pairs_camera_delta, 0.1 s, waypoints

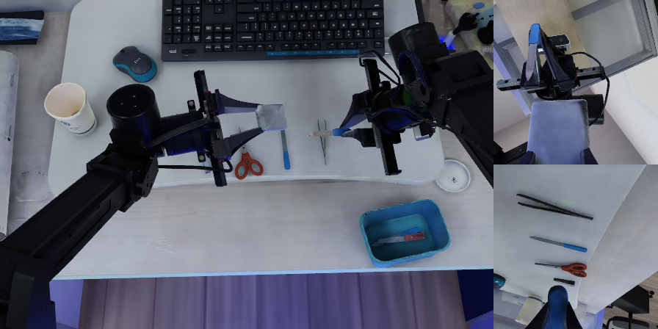R 157 -53 831, -47 21 86, 14 98 -17, 11. L 21 -67 771, 98 -19 7, -20 -98 9, 29. Camera 864, -8 -41 -91

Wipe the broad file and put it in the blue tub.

R: position x=+37 y=+37 z=+0 rotation rx=-1.5 ry=+8.0 rz=-5.0 grip=-11 | L: position x=-14 y=+5 z=+3 rotation rx=+0.5 ry=+1.2 rz=-2.1 grip=-29
